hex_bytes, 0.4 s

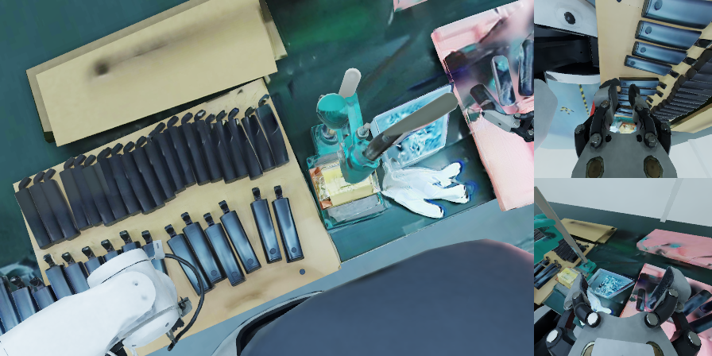R 369 826 337, -69 25 68, 71 1 71, 120. L -159 951 11, 0 100 -1, -55 0 84, 15. Camera 1056, 0 98 22, 100 0 0

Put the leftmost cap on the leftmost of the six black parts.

800800800800800800000818803802809808805DEC
